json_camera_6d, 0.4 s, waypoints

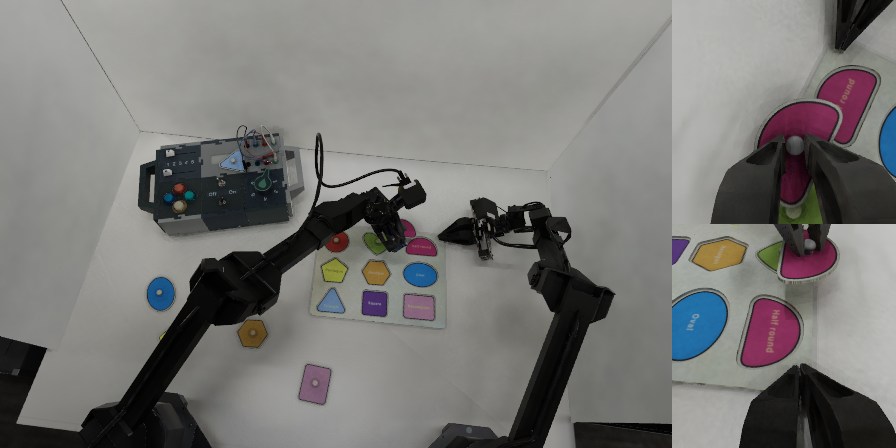R 266 32 1010, -86 22 45, 1 -89 45, 0. L 148 7 976, 50 19 84, 37 84 -40, 12. Camera 934, 1 -44 -90
{"right": {"position": [0.266, 0.032, 1.010], "rotation": [-0.505, -0.388, -0.771, 0.006, -0.895, 0.447], "gripper": 0.000}, "left": {"position": [0.148, 0.007, 0.976], "rotation": [0.782, -0.515, -0.352, 0.369, 0.837, -0.404], "gripper": 0.012}}

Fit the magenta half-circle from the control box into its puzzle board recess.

{"right": {"position": [0.266, 0.032, 1.010], "rotation": [-0.513, -0.391, -0.764, 0.008, -0.892, 0.451], "gripper": 0.000}, "left": {"position": [0.201, 0.040, 0.984], "rotation": [0.786, -0.501, -0.361, 0.352, 0.844, -0.405], "gripper": 0.000}}
